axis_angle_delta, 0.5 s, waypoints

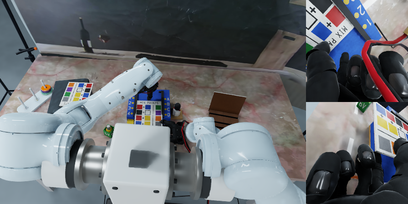R 351 -56 97, 46 89 1, -1 -1 100, 28, tips -31 -122 202, -7 -160 190, -7 -127 124, 12 -123 117, 18 -112 91. L 479 15 144, -26 -2 -97, 96 5 -26, 34, tips -12 126 211, 6 157 202, 4 121 123, 13 120 110, 28 119 94. Camera -191 -32 915, 64 2 -77, 7 -100 3

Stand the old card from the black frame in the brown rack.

right position: 0.3 0.3 -0.1; rotation: -0.71 -0.39 0.59 0.3; gripper: 2.4; thumb: 0.0 0.0 0.0; index: 0.1 0.1 0.0
left position: -0.1 -0.2 0.1; rotation: -0.70 0.39 -0.59 0.3; gripper: 3.6; thumb: 0.1 0.0 0.0; index: 0.0 -0.1 0.0
